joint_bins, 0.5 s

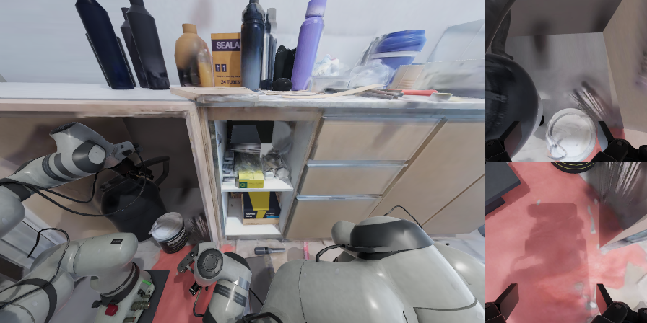R joints -34 -39 127 -121 35 154 17, 22 149 186, 24 22 -95, 80 -60 6, 88. L joints 10 -61 -1 -158 -16 117 20, 339 480 487, 40 -18 -90, -13 -98 14, 88. Camera -223 -4 949, 84 -3 -54, -3 -100 2

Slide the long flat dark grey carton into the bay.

162 164 93 111 110 105 117 255 126 129 107 128 127 120 106 255
